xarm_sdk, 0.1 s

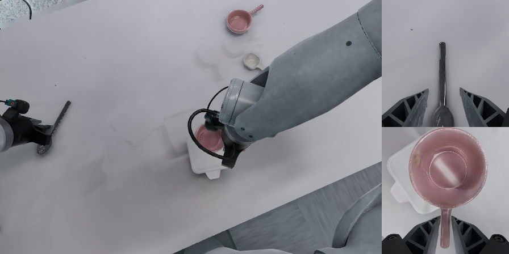R 244 -166 103, 0 0 -100, 74 -68 0, 12. L 484 250 57, 31 -31 -90, -69 -72 0, 37. Camera 127 -11 821, 26 -11 -96, -39 -92 0
right.set_servo_cartesian([243.7, -166.2, 103.1, 179.9, 0.0, 47.5])
right.set_gripper_position(123)
left.set_servo_cartesian([484.1, 250.3, 56.6, 179.8, -26.0, -43.9])
left.set_gripper_position(384)

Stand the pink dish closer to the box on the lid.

right.set_servo_cartesian([230.7, -159.1, 101.1, 180.4, 0.0, 48.2])
right.set_gripper_position(0)
left.set_servo_cartesian([484.0, 250.3, 56.7, 179.8, -26.0, -44.0])
left.set_gripper_position(391)
